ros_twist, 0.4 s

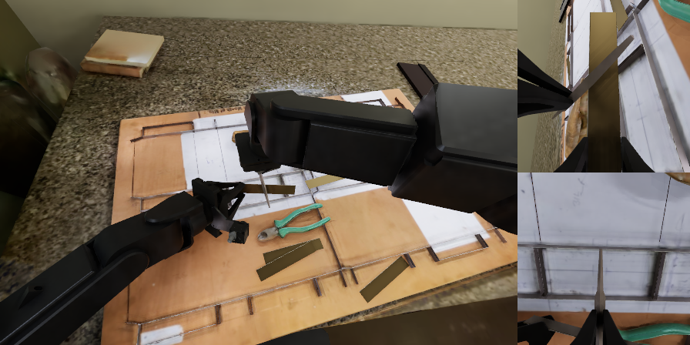R 526 54 108, 5 2 -100, 15 -99 -1, 4. L 489 100 84, 56 -74 -37, -54 1 -84, 23. Camera 284 110 506, 50 -11 -86, -9 -99 8

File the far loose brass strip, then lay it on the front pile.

right_twist: {linear: {x: 0.059, y: 0.009, z: 0.010}, angular: {x: -0.01, y: -0.01, z: -0.01}}
right_gripper: {position: 0.000}
left_twist: {linear: {x: 0.000, y: 0.000, z: -0.001}, angular: {x: 0.00, y: 0.00, z: 0.00}}
left_gripper: {position: 0.009}
